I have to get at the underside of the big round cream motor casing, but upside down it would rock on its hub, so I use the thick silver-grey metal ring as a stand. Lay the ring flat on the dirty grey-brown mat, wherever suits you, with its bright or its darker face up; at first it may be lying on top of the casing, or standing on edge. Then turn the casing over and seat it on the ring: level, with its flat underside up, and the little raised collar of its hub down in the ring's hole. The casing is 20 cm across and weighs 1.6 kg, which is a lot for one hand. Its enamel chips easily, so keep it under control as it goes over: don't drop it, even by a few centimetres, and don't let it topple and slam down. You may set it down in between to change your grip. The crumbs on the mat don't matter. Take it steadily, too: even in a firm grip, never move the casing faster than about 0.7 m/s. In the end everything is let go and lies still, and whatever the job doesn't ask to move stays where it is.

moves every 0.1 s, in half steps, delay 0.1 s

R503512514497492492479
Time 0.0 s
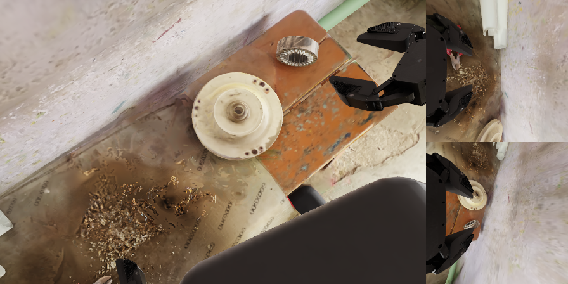C577 R548657324433559546557501582083e626617224 L439694234460561569586500551082e507618125

R507524527494484486479
R511532545494476480482
R515540552493474476491e553478642
R517544559493472473500e546466649
R518548558492472472500
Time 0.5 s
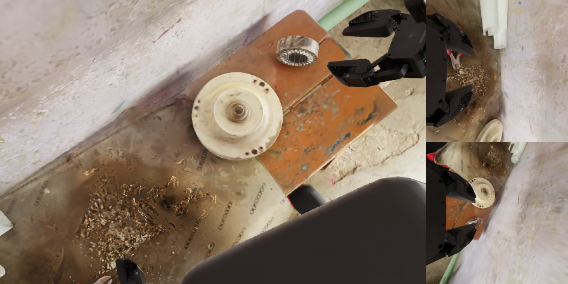C577 R550666333438573529539497592062e635615246 L439694234460561569586500551082e507618125

R513530535494484483500
R513530535494486486500
R511540540492482483500
R511536545494484483500
R507534533494486486500
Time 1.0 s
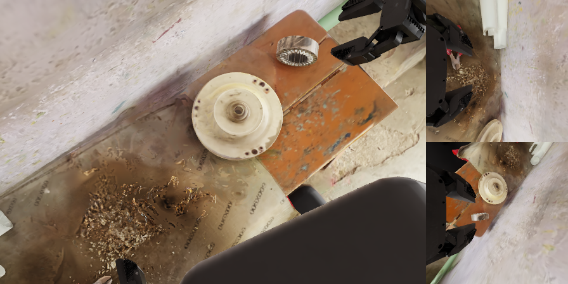C577 R553674344447583515524498597062e637607271 L439694234460561569586500551082e507618125

R504532524496486487500
R503528523497488489500
R503524517496490490500
R503516511497494494500
R499514507499496496500
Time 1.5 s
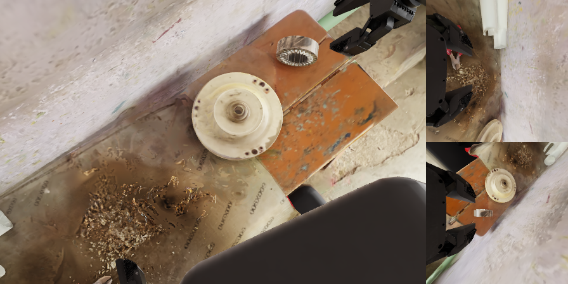C577 R553680349453588508514499599062e635602283 L439694234460561569586500551082e507618125

R496514501499496496500
R496512501
R494510500500496497500
R494512500499496496500
R494510503
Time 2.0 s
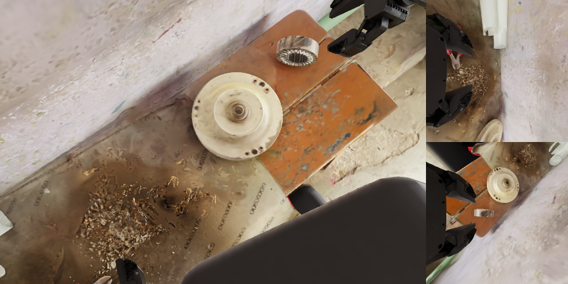C577 R552683349456589505511499599062e634601287 L439694234460561569586500551082e507618125

R496510501499498499500
R497506500
hold
hold
hold
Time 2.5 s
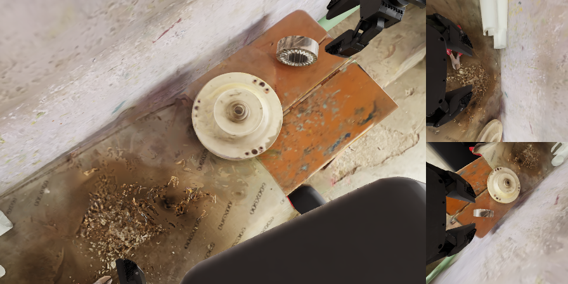C577 R552684349456590504510500600062e633601289 L439694234460561569586500551082e507618125

R490520501500504500500
R480540503501508501500
R479548499500508503500
R482542496499506501500
R489528497
R492522497
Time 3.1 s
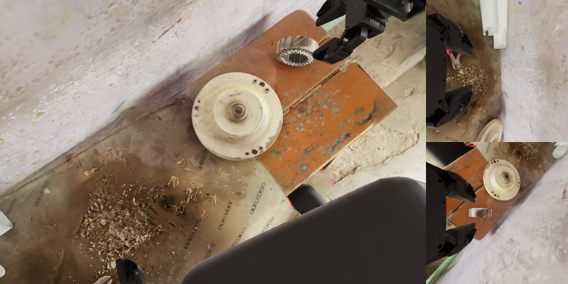C577 R548693349456589507515500599062e630604291 L439694234460561569586500551082e507618125

R494522500
R497514500
R497514500
R496514501
R497516500
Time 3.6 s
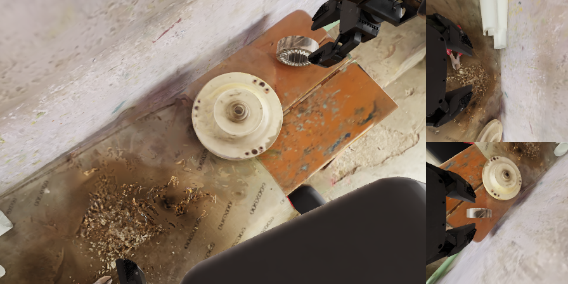C577 R547697349456589507515500599062e629605292 L439694234460561569586500551082e507618125

R499510501
R499508499
R497510500
R497512500
R497512500
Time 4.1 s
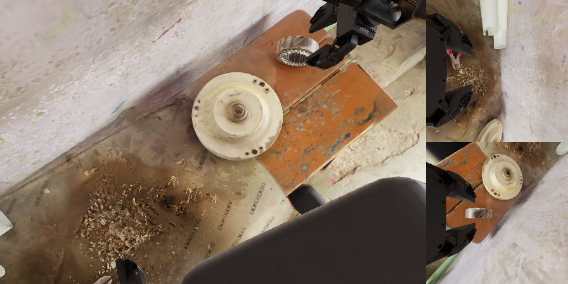C577 R546700349456589507515500599062e628606293 L439694234460561569586500551082e507618125

R497508500
R499504499
hold
hold
hold
R500502500500502503460
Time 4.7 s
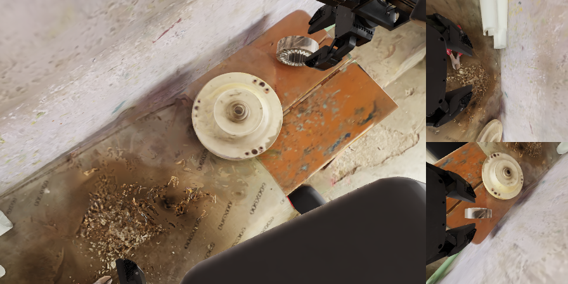C577 R546701349456589507515500599062e628607293 L439694234460561569586500551082e507618125

R500502500500502503460
R503502500500500500460
R501500501500500500462
R500500500500500500467
R500500500500500500466
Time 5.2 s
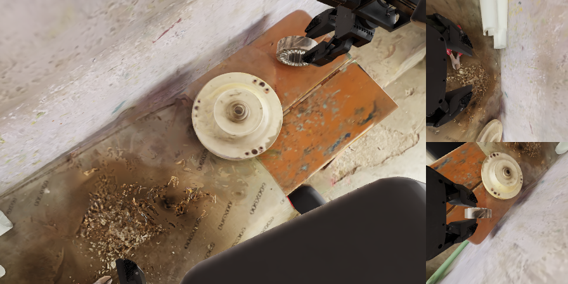C577 R546701349455589507516500599035e628607292 L439694234460561569586500551082e507618125

R500500500500500500466
R500472500
R500446500
R493422504
R487412510
R490414507
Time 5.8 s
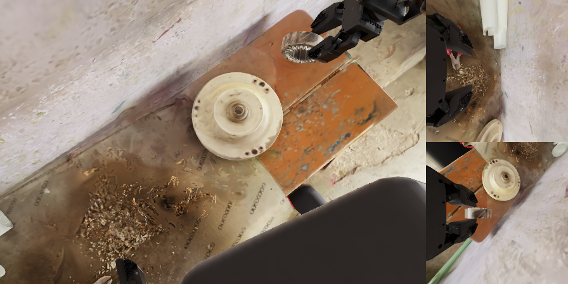C577 R547690349456590507517501599035e630604291 L439694234460561569586500551082e507618125

R490416504
R472430486511490503490
R455446466520480503490
R444470446521474504490
R442486442521474504490
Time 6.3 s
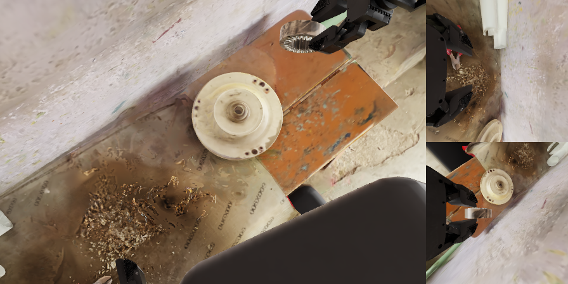C577 R541677343455589510506492599035e632601290 L439694234460561569586500551082e507618125

R452492455518480504490
R452494449516480504490
R448494447520478503490
R452492452517478503490
R451492447517476503490
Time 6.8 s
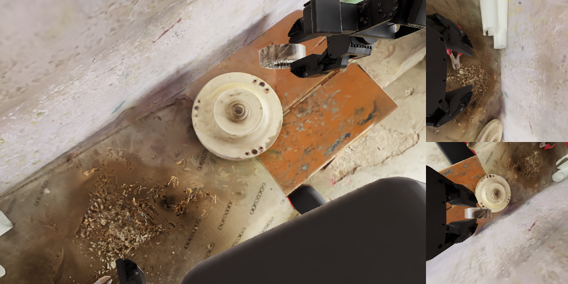C577 R531677331451586515489477597035e633600289 L439694234460561569586500551082e507618125

R449494449521476504490
R452492452518480504490
R452494446516478504490
R446492449521476504490
R451488453518478504490
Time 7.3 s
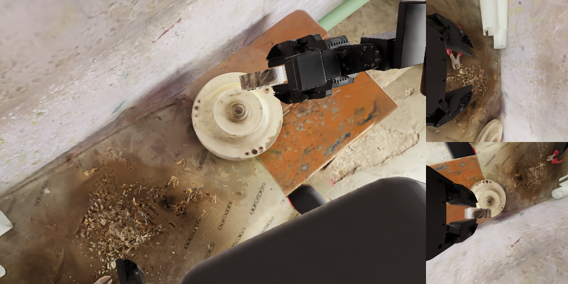C577 R521677320447582521474461588035e630598295 L439694234460561569586500551082e507618125

R452488449517478503490
R446490449521478504490
R448488453517480506490
R446490443514478506490
R445490442518476504490
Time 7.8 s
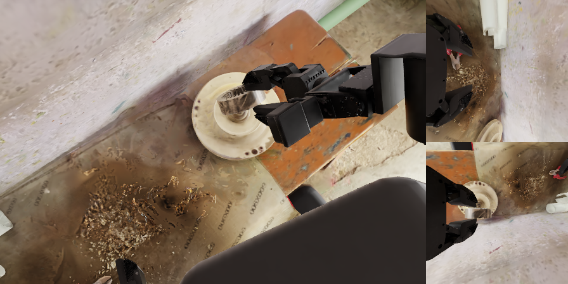C577 R511678310443579523459448575035e623603300 L439694234460561569586500551082e507618125

R449490446517480506490
R449492440514478506490
R448492442518476504490
R451490450516480504490
R454496447514480503490
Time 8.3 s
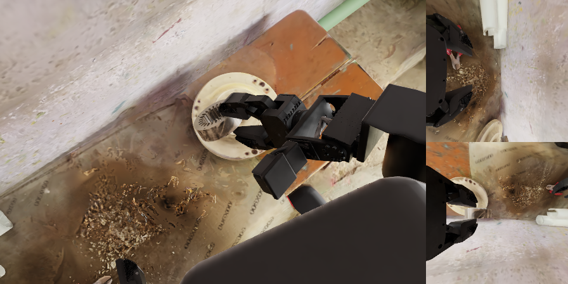C577 R500677297437574524448437557035e615616300 L439694234460561569586500551082e507618125

R451496447518478504490
R452492455517480506490
R456508453516480504490
R454518456518480504490e468544479
R454520456517482506490e469542477
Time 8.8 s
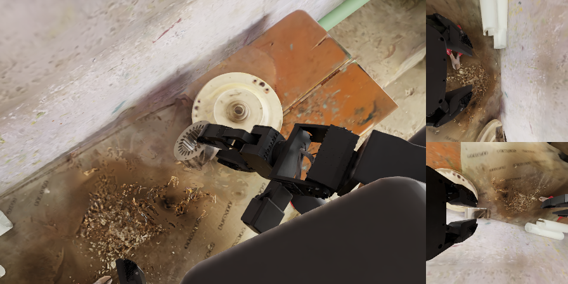C577 R490679286432569523440429537035e605626299 L439694234460561569586500551082e507618125

R463536463513486504490
R468548470514486503490
R465548473514486506490
R468542479511490506490
R475536486507494504490
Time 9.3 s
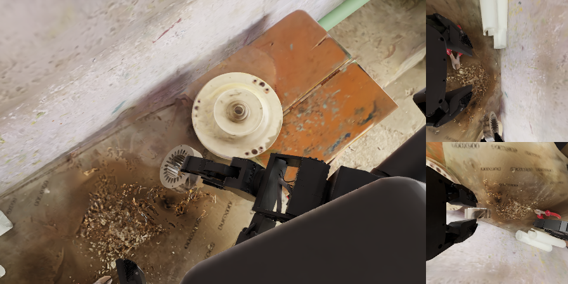C577 R483692277429567522437425522035e600633295 L439694234460561569586500551082e507618125

R480530489506494503490
R483516491504496504490
R484510496503498506490e500510486
R487508499
R490508501
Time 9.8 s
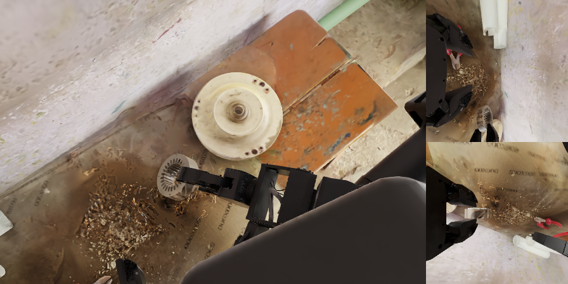C577 R482701275428566521436425519035e598636292 L439694234460561569586500551082e507618125

R489502503
R487494501
R486492500
R487494501
R487494501
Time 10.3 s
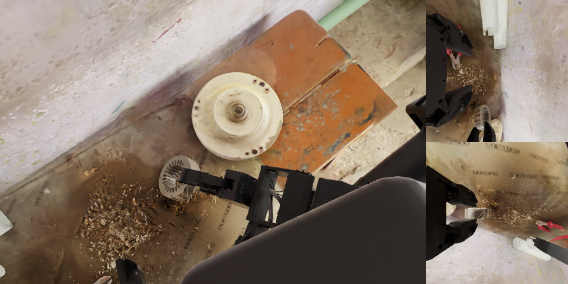C577 R482703276428566522437425519035e598636291 L439694234460561569586500551082e507618125

R487494501
R489498500
R492500500
R494498500
R494496500
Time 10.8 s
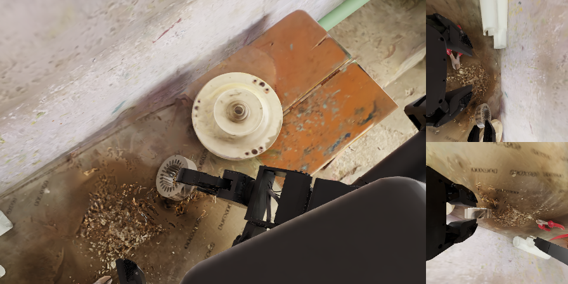C577 R481704276427565522438424518035e598637291 L439694234460561569586500551082e507618125

R494496500
R496496499
R496498499
R497498500
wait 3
R499498499500500500520 L506500509503508506460
R499498499500500500520 L510500518504518513460
R501506499500500500518 L518506527506526517463e434498476
R504518499500500500509 L521506533506530520476e425500478
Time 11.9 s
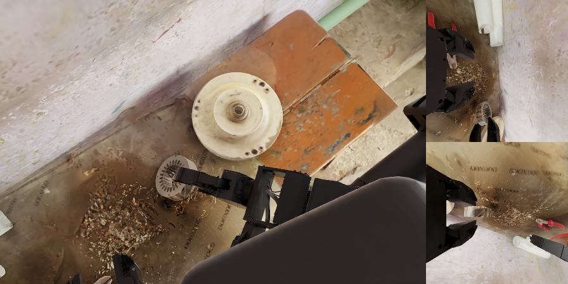C577 R480703276426564522439423518051e598637291 L440693237462555574591505542048e502619123

R507524499 L524506535506534520493
R507522499 L524504535507534521500
R506518500 L520504534507534521500
R506516500 L522506534507534521500
R507516499 L521504535508532523500
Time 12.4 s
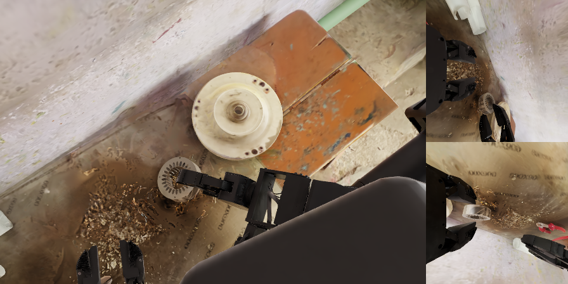C577 R481708275426564522439423518053e598638290 L446694246477545586597522515042e487621122

R507518499 L521504535507532521500
R511516497 L521504535507534521500
R517512497 L518502535508534523500
R521510496 L518504535508532523500
R524508496 L518504535507532521500
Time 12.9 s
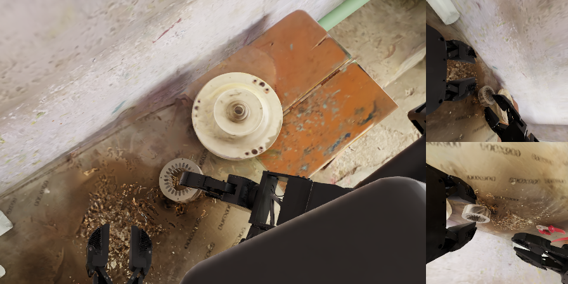C577 R483710275426564522439423518053e600637289 L451694255495535593591540490042e475626126

R527502493 L521504535507532521500
R531498492 L518502535508532523500
R542490489 L520502537508534523500
R548478486 L518502535508534523500
R554470500500494497500 L520502537508532523500
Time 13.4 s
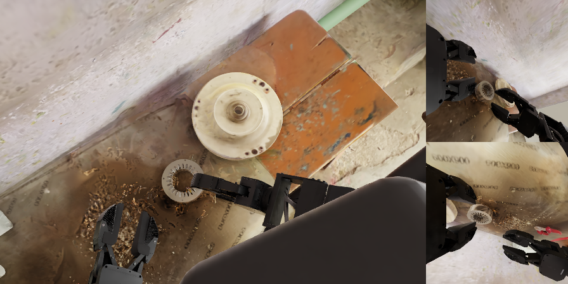C577 R490707273425563522440422518053e606632291 L457695263517530594576557469042e464632134

R558470513499488499500 L520504537507532521500
R559472534499484499500 L518502538507532521500
R554470543500482500500 L517502537508532523500
R531480537503490500500 L510500524506520514500
R531482534500490500500 L508502523504520516500
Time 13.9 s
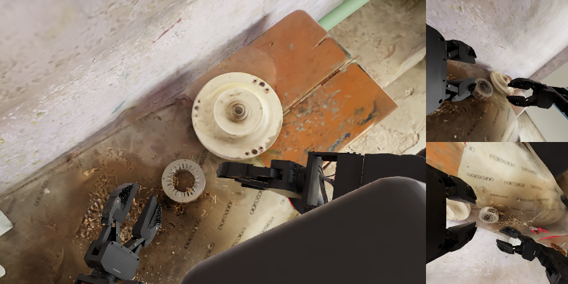C577 R502699280423563514438422510053e617616299 L462695271535528589555571456042e455636145

R542478537497484500500 L517504528506528520500
R538486541503490497500 L510500524504520513500
R532486538503488500500 L508498525504518513500
R541482538499484501500 L520504528506526517500
R538492547503490497500 L511500526507520513500
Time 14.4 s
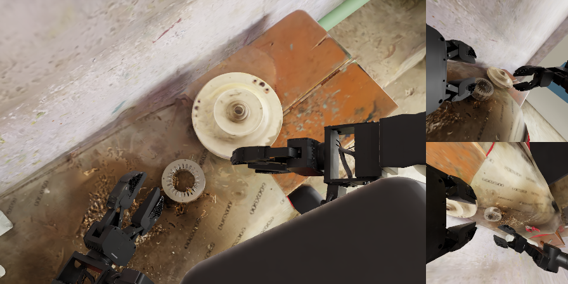C577 R511694286421561501439421504053e622600303 L466697276549531582534579449042e449639154

R535496547504490499500 L508498528507520513500
R542494548501484501500 L518504530507526518500
R539502551503492497500 L511498526506518514500
R535504552503492497500 L510498527506520514500
R539502551500486500500 L520504528506528517500
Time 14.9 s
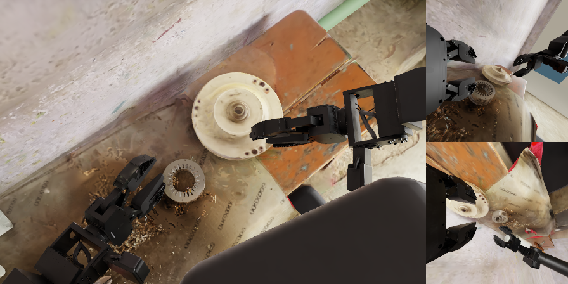C577 R517692294420559492441420497053e625588304 L469698282558534574516584449042e444640167

R537506554503492497500 L513498527504520513500
R534512557504492499500 L510498527506518514500
R538512555500488500500 L518506527507526518500
R534514554503494497500 L513498527506520511500
R529514555504494499500 L510496530504520513500
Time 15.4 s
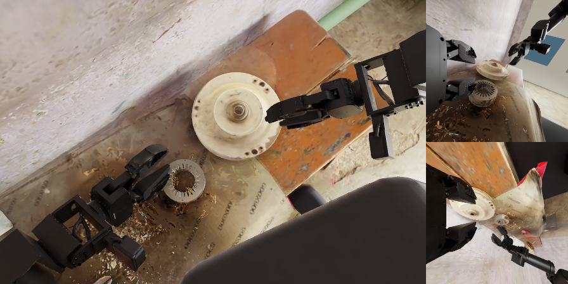C577 R526693307421559486441419491053e625586305 L473697289567538563495588452042e439640180

R535518555500488500500 L514504528507526518500
R527518552503494497500 L513496527507520513500
R527518555504494499500 L510496527506520514500
R532520555500488500500 L517504528506528520500
R538532569501488499500 L522500540508532523500
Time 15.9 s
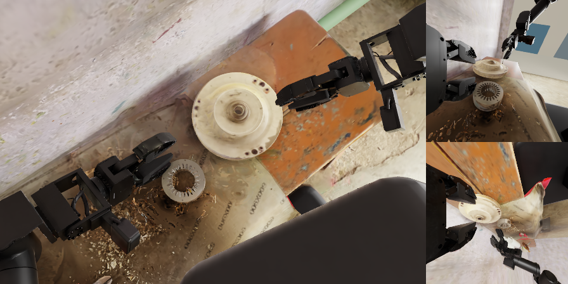C577 R532696316422558477444418485053e622590307 L477699294573546550473587459042e437636195

R529532564503488500500 L520498540508530520500
R518524541501494499500e484536501 L511500523504520513500
R507524527501496499500e487534499 L511512517503516511500
R503528511501494499500 L511522514503516511500
R500530506500494500500 L516522513503518511500
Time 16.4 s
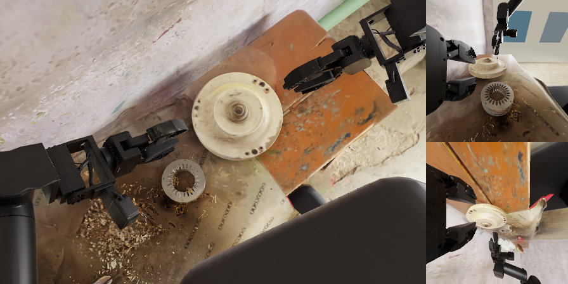C577 R535703324424557470446418480053e618598309 L481701300575553539456585470042e436631210

R500518508 L507510510503512508500
R501512510501500499500 L504512504501506504500
R503510506 L504514501501504504500
R501510501501498499500 L504516501e496488513
R501510501 L504512504500504503500e496486516
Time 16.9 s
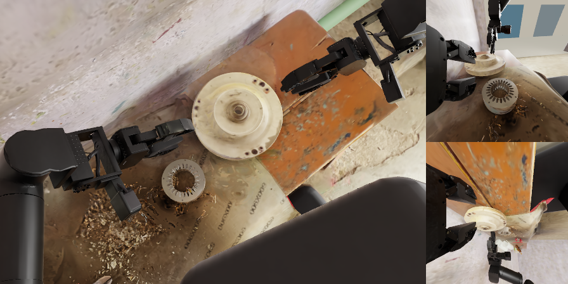C577 R534705324424557469447418478053e615602309 L483704302575556535450583475042e437629216

R503510503 L500512500
R503510503501498499500 L500512500501504504500
R503510500 L506510503
R501508501 L503510503
R504506501 L501504501
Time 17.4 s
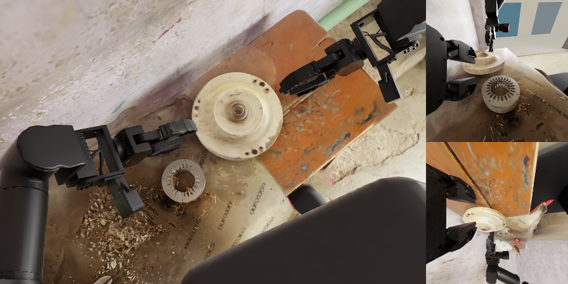C577 R534706324425557467448418477053e614603309 L483707302575557533448582477042e437627218

R506506503
R504504504
R504506504
R503504503
R504504501
hold
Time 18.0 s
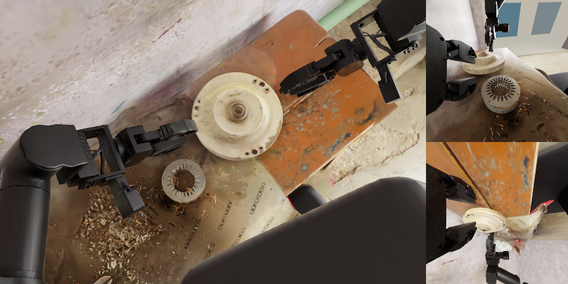C577 R534707324425557468448418477053e614604309 L483707302575557533448582477042e438627219

hold
hold
R493512499500500500487 L508510506
R486524494499500499487 L516520510
R487518493497500500490 L516516507
R489514494 L514512506
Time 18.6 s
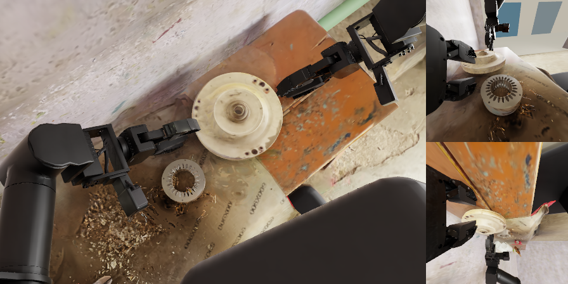C577 R532710323425557467447418478042e612606310 L486710303575557533448582477042e439628220

R487514496 L513510507
R484514493 L514510506
R486508494 L513506504
R490504496 L511504503
R489502494 L513502504
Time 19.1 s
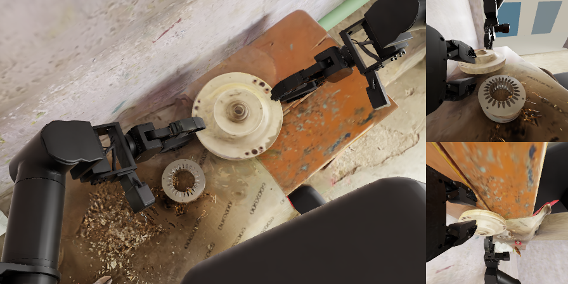C577 R530712323425557468447418478042e610609310 L488711304575557533448582477042e442628222

R489502494 L508502503
R489502491 L510500501
R487502490 L511500503
R487502490 L513500504e501494510
R492502491 L511500503e500492508
